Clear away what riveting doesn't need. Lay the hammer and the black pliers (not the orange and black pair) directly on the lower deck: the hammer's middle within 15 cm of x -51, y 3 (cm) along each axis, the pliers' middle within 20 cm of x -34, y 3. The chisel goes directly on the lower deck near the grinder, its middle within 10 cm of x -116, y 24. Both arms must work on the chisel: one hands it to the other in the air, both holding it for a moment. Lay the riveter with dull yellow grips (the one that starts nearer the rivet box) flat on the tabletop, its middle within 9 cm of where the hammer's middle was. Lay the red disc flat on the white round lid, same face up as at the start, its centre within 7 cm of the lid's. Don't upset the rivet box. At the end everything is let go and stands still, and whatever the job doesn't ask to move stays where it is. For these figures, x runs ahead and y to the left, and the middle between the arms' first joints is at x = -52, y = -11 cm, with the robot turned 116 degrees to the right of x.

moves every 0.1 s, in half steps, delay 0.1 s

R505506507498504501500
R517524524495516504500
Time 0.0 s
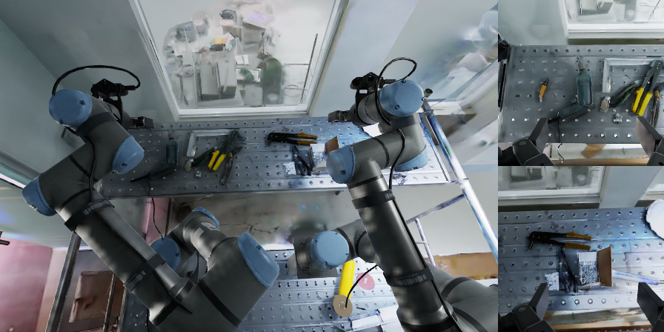C563 R580665380500587549600500500087 L406662373496587548600502506088

R540552547488534508500
R567582568484552514500
R596614578479566518500
R626640578478578521500
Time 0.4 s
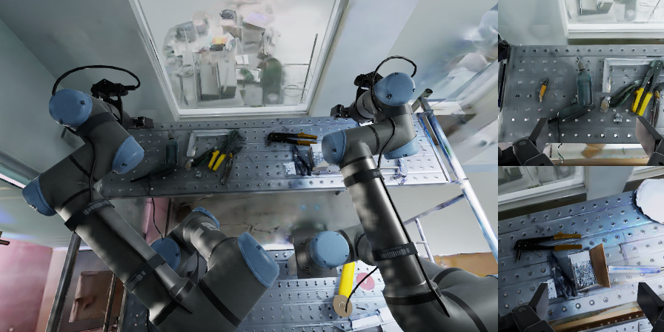C563 R590678391506592540596506472087 L406662373496587548600502506088

R653670566474586522500
R675692544474594522500
R688706516476596523500
R688710486478594523500
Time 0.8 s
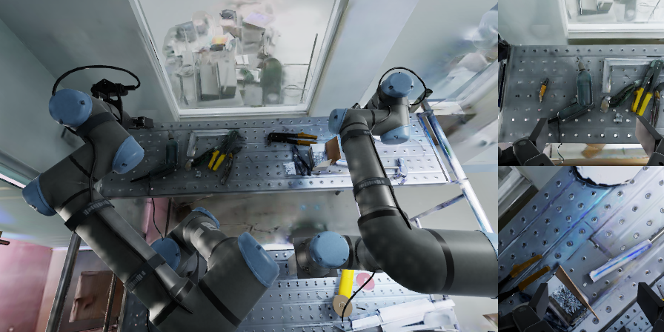C563 R621712400510598519563509423087 L406662373496587548600502506088

R677708456480588522500
R656692436481580519500
R628664429485570516500
R592628437488552513500
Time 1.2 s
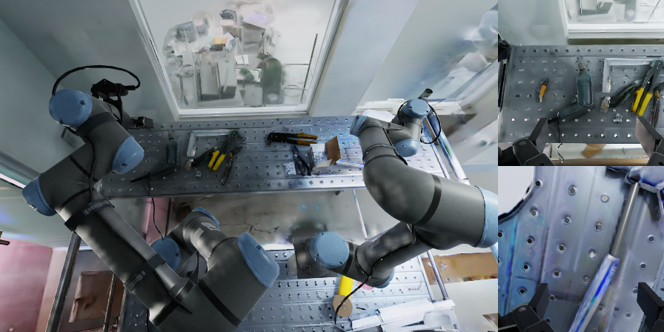C563 R650747391503600504514503401087 L406662373496587548600502506088

R555580459492532507500
R524534483497514503500
R508506497
R503498501
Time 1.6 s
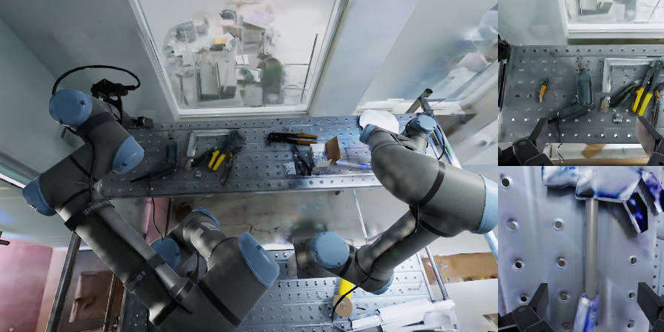C563 R657757385500600500500500400087 L406662373496587548600502506088

hold
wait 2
R502510499500500500460
R504522499500500500460
R504530499500500500460
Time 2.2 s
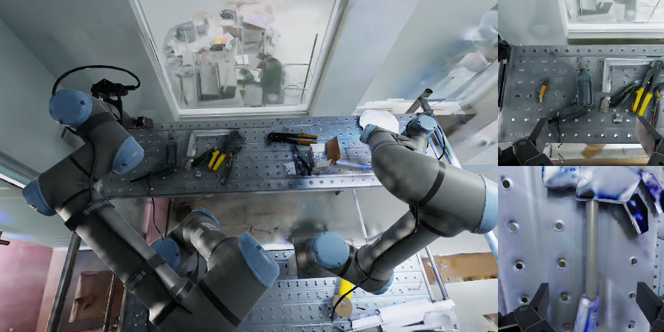C563 R658759386500600500500500400070 L406662373496587548600502506088

R503530497500500500471
R501528497500500500486
R501526497
R499520498
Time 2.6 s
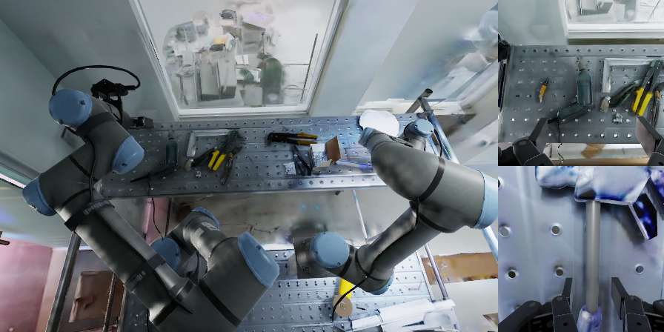C563 R658764385500600500500500400041 L406662373496587548600502506088

R499516498
R499512498500500500460
R500510500500500500460
R500506500500500500460
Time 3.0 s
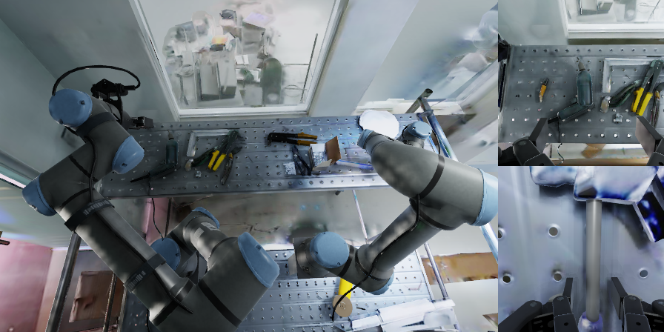C563 R658766385500600501500501400025 L406662373496587548600502506088

R500504500500500500475
R499502498500500500485
R499502498500500500485
R499492498500500500485
R499482498
R505460496
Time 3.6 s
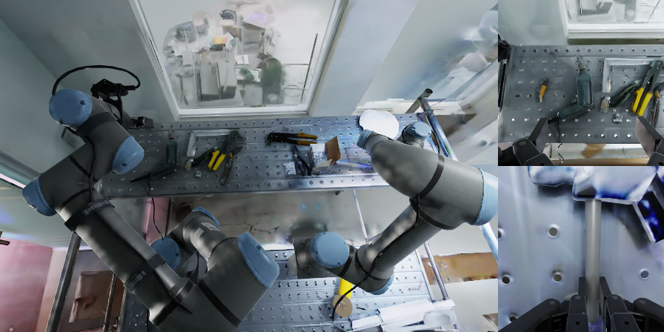C563 R658765385500600500500500400015 L406662373496587548600502506088

R512442498
R528420494
R539410490
R548404487
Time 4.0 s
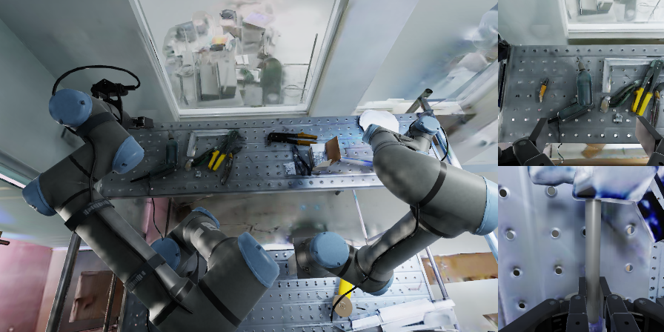C563 R662753384500600500500500400015 L406662373496587548600502506088

R548408485
R531440491
R514474497
hold
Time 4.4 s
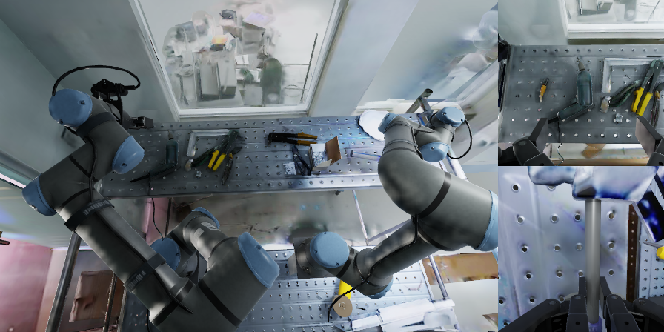C563 R668741382500600500500500400015 L406662373496587548600502506088

hold
R506500494
R521504476500504500490
R542510445500510500490
R561518410500518500490
R575524378500522500490
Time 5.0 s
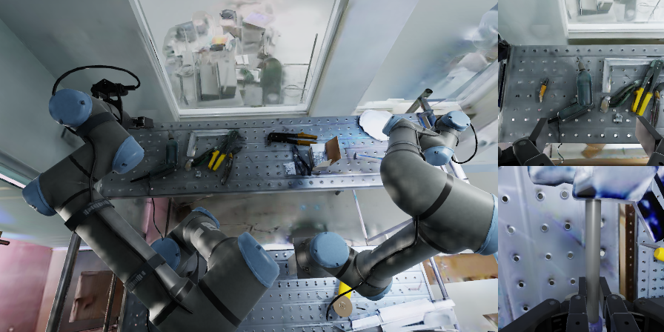C563 R674743373500600500495500400015 L406662373496587548600502506088

R585528346500526500490
R587532316500530500490
R582534288500534500490
R569538265500538500490
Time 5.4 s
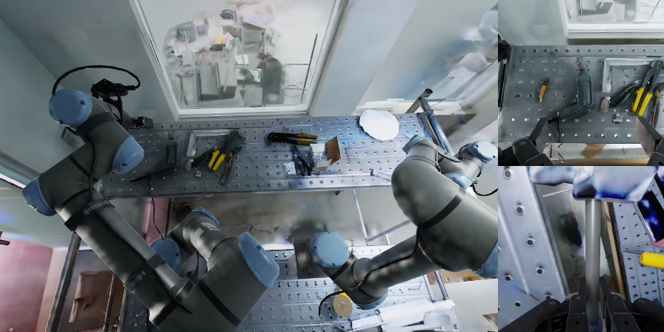C563 R690749342500600500476500403015 L406662373496587548600502506088

R551540244500540500490
R529542229500544500490
R499542218500546500490
R472542217500546500490
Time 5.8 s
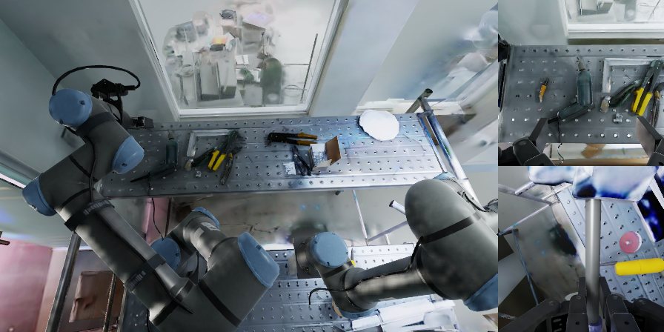C563 R697756293500600500451500413015 L406662373496587548600502506088

R441542220500546500490
R412540230499546498490
R383540244500546500490
R361538265500546500490
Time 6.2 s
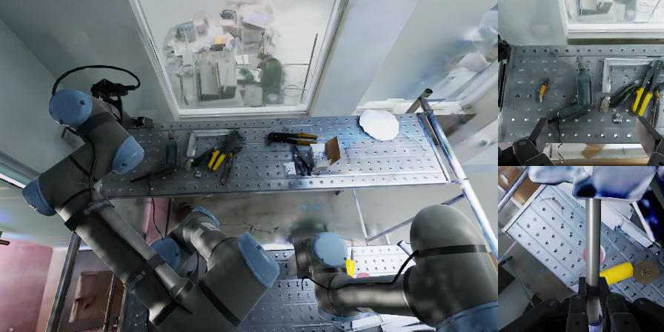C563 R682764243500600500427500431015 L406662373496587548600502506088

R346534289500544500490
R334534319500542500490
R331530346500540500490
R332528373500538500490
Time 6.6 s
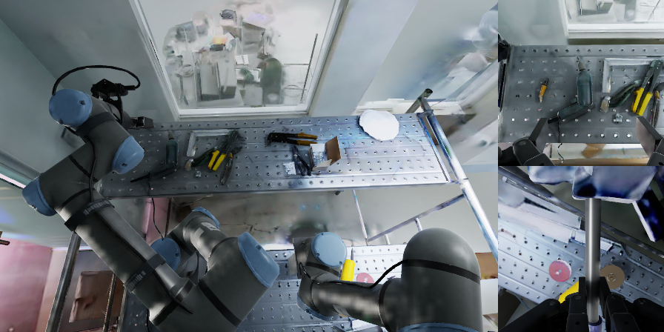C563 R653770207500600501411500454015 L406662373496587548600502506088

R340524398500534500490
R354520423500528500490
R373516441500524500490
R397514460500520500490
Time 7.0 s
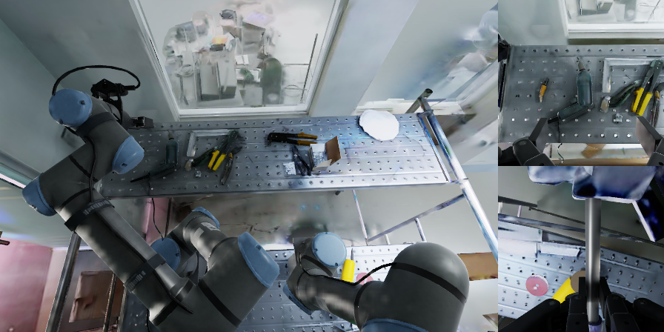C563 R626775191500600501404500472015 L406662373496587548600502506088

R424508472499516498490
R453506487500510500490
R479502495
R496500499
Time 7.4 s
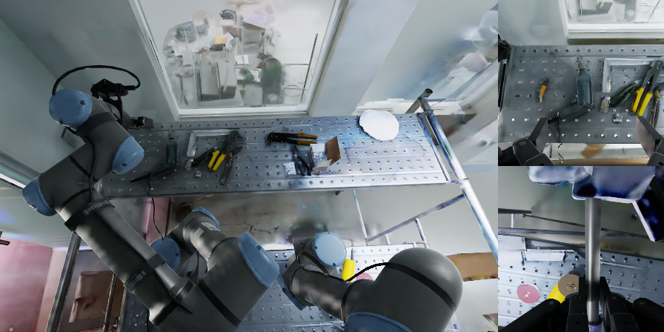C563 R615776188500600501402500479015 L406662373496587548600502506088

hold
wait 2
R494504496499502498490
R477518483500508500490
R452538466500520500490
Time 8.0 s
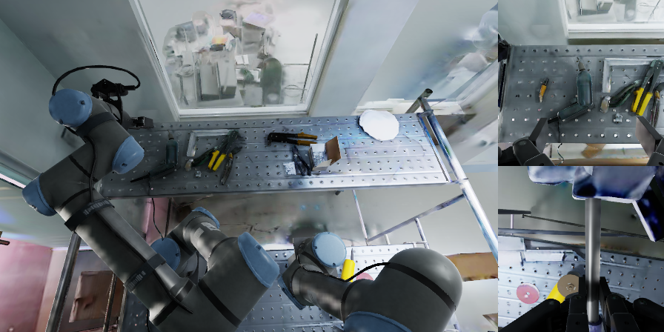C563 R614777187501600500402501481015 L406662373496587548600502506088

R422562449500530500490
R393580438500540500490
R363600438500548500490
R336614446500556500490
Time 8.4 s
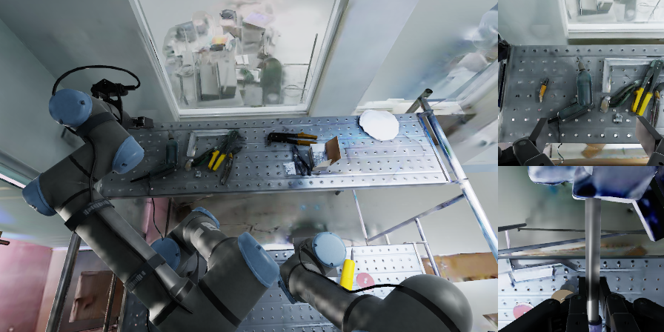C563 R596790176501600500400501504015 L406662373496587548600502506088

R308630462500562500490
R287640485500566500490
R273648517500570500490
R268652551500572500490
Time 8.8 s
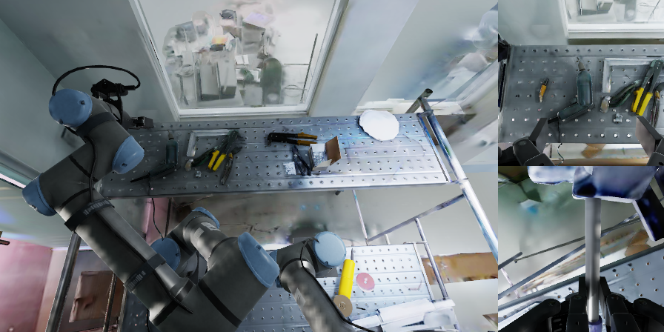C563 R559815172501600499410501544015 L406662373496587548600502506088

R272654587500574500490
R287652623502574499490
R310644652502572499490
R338636672502568499490
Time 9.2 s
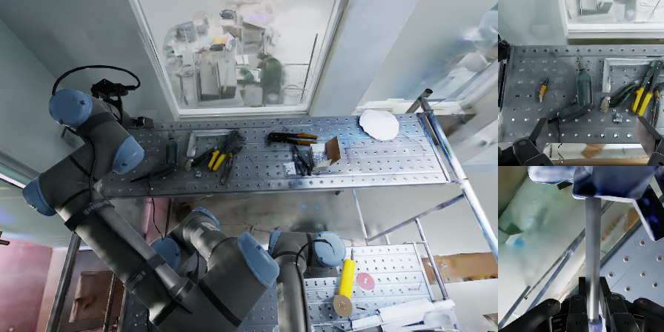C563 R519842192501600500440501580015 L406662373496587548600502506088

R370624684500564500490
R403610685500560500490
R435592676500554500490
R461576658500548500490
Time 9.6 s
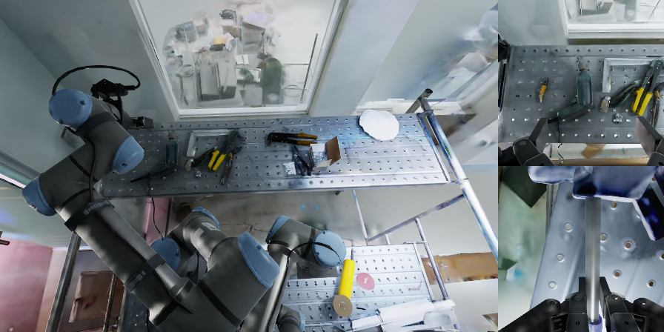C563 R498863225500600499476501597015 L406662373496587548600502506088

R479560633500538500490
R491544599500528500490
R498526560500516500490
R501512525500508500490
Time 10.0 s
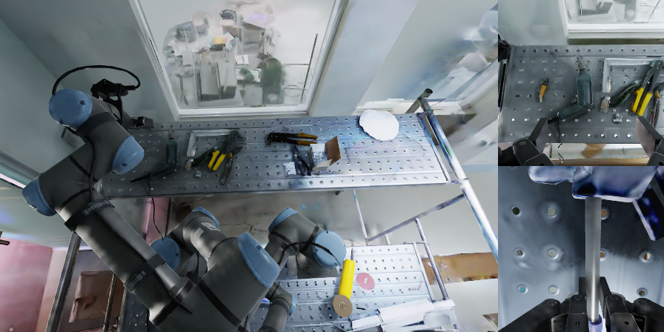C563 R496872245500600499495501600015 L406662373496587548600502506088

R502502506
hold
hold
hold
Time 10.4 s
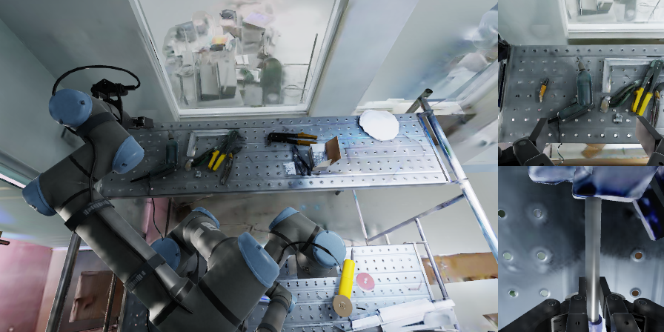C563 R496872245500600499496501600015 L406662373496587548600502506088

hold
R501510502
R501520502
R500524500
R500522500
R500516500
R500514500
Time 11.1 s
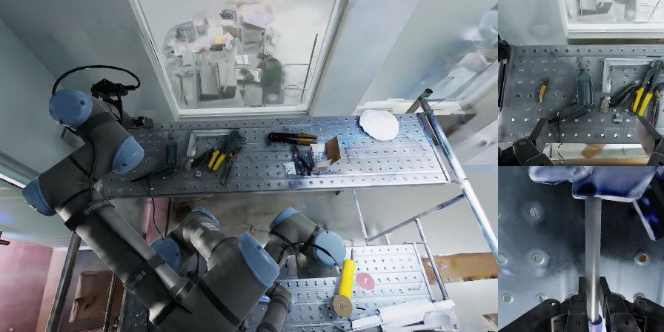C563 R496876245500600499496501600015 L406662373496587548600502506088

R500510500500500500530
R500508500500500500530
R501504502502500499530
R500502500500500500520
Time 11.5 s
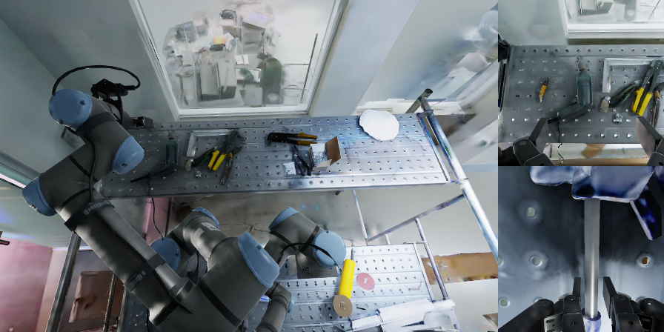C563 R496877245500600499496501600036 L406662373496587548600502506088

R500480500500500500508
R501458496
R512426487500492500500
R522410473500486500500
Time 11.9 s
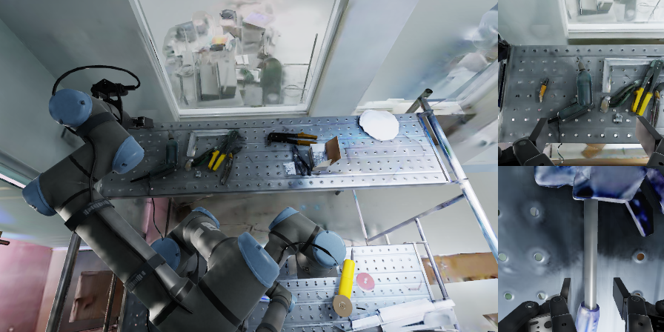C563 R496871245500600499496501600044 L406662373496587548600502506088

R545408448500472500500
R560420430500462500500
R574430421500456500500
R574432421500456500500
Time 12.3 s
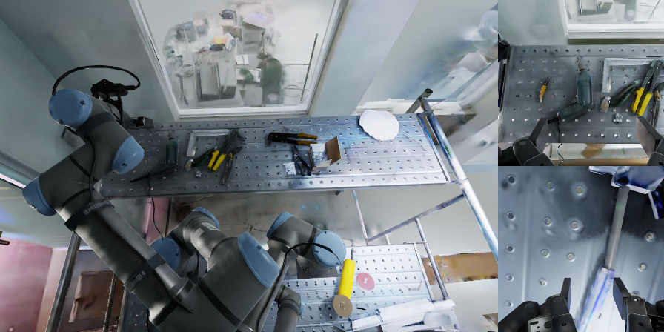C563 R506855234500600499474501597044 L406662373496587548600502506088

R578432426500456500500
R578432428500454500500
R580432431500456500505
R582432433500456500505
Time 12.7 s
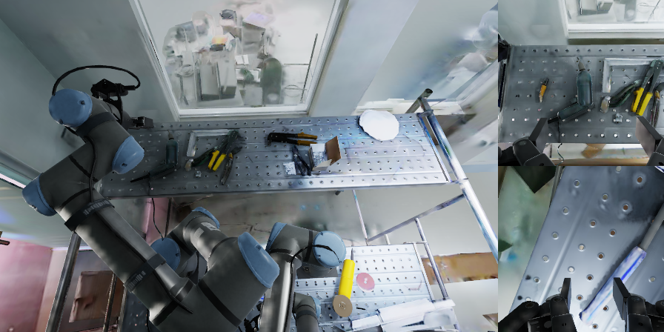C563 R521843221500600500448501585044 L406662373496587548600502506088

R586432438500456500506
R589432441500454500500
R593432446500454500500
R595430451500456500500
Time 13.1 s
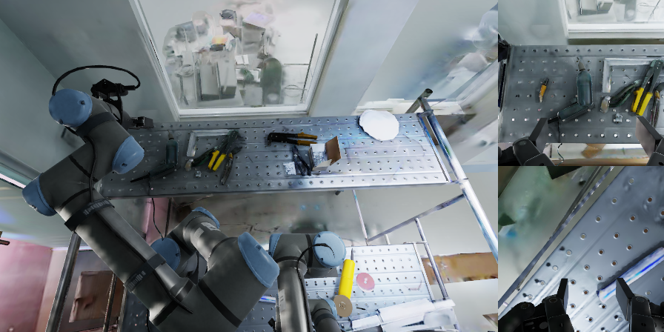C563 R537830210500600500426501567050 L406662373496587548600502506088

R600430460500456500500
R604430463500456500500
R609430472500456500500
R609430478500456500500
